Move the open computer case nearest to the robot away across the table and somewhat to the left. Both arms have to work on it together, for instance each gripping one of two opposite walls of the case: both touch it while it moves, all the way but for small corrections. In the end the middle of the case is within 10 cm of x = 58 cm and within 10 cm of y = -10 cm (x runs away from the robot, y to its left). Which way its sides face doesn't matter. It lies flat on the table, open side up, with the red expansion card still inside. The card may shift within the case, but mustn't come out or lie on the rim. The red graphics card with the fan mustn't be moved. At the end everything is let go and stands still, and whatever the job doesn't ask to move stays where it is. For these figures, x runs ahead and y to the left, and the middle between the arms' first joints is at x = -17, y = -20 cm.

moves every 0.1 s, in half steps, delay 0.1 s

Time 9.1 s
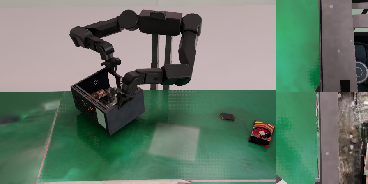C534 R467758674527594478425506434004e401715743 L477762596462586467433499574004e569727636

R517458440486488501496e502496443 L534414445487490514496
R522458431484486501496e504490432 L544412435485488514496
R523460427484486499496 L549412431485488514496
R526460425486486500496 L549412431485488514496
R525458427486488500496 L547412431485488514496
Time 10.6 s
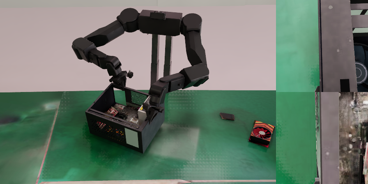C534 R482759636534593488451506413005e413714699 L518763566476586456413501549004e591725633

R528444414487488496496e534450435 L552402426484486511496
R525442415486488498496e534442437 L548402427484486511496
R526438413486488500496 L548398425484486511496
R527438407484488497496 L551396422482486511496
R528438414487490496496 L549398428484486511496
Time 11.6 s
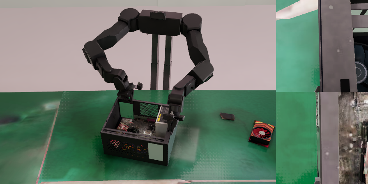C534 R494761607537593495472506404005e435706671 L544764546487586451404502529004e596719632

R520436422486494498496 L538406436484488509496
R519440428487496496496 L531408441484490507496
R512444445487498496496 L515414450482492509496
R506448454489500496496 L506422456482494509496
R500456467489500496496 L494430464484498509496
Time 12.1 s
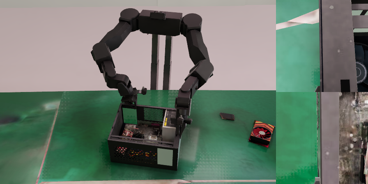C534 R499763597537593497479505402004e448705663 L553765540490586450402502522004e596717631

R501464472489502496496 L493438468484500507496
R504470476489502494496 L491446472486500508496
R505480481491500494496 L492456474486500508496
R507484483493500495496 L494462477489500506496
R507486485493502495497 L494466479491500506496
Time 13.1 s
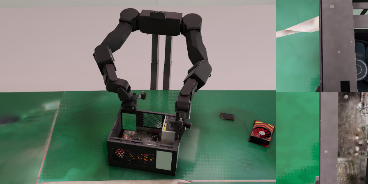C534 R498769595537593494480502402004e451707662 L552768537488583445403501522004e594719631

R506490491 L500486488495498503496
R502496490 L502492490
R501502492 L502498490
R501502494 L501498492
R501500494 L503498494
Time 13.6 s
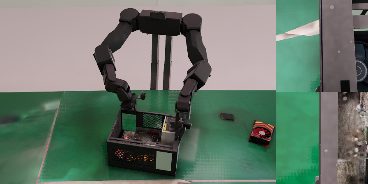C534 R498769594539592493479501402004e451707662 L551768536488582444403501522004e593719631

R501500496 L503498496
R501500496 L503500496
R501500496 L503498496
R501500496 L503498496
L503498496
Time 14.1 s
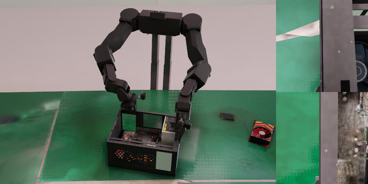C534 R498769594539592493479501402004e451707662 L551768536488581443402500522004e593719631

hold
hold
R500500500498500500540 L502500498500500500540
R500500500498500500540 L500500500500500500540
R499486506500498500540 L501486506500500500540
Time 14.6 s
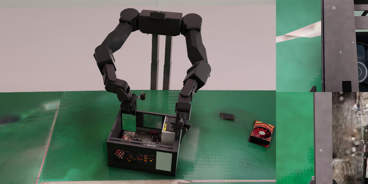C534 R498769593539592491478500403023e451707662 L552769535488581443402500522023e593719631

R497474508500498500522 L498470512500500500528
R491442506498496498509 L494438521498504502515
R477416504 L501416529496504501506
R468396498493498503500 L501406531493506503500
R471396501493498503500 L494410535493506503500
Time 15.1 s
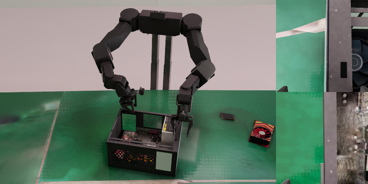C534 R496759594541591493478503403054e448704663 L554757540489583445402500519061e599718632

R481426505 L491426529494506501500
R487452504 L490444521494506501500
R495476505 L496468511
R497488504 L497480504
R495492503 L502490502
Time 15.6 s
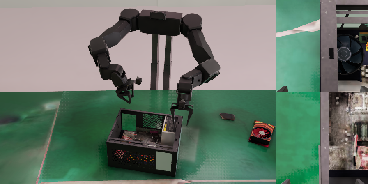C534 R493746594541591492478501402054e444696664 L553747545488582444402500521061e605717632

R496492501 L502492502
R496492501 L502492502
R496492501 L502492502
R496492501 L502494502
R498494502 L500496502
hold
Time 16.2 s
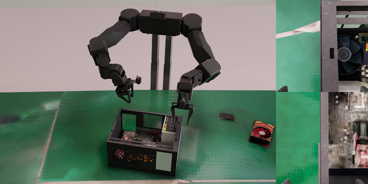C534 R492745595540591491478500402054e444696665 L553746545487581443402500521061e606716632

hold
hold
hold
hold
hold
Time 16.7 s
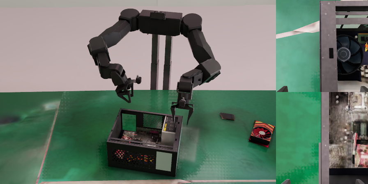C534 R493745595540591492479500402054e444696665 L553745545487581443402500522061e606716632

hold
hold
hold
hold
hold
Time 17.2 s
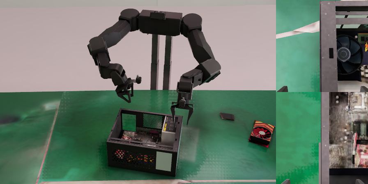C534 R493745595540591492479500402054e444696665 L553745545487581443402500522061e606716632

hold
hold
hold
hold
hold
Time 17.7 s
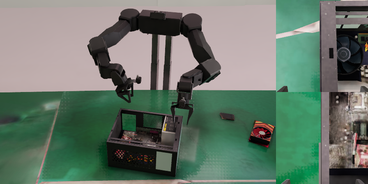C534 R493745595540591492479500402054e444696665 L553745545487581443402500522061e606716632

done
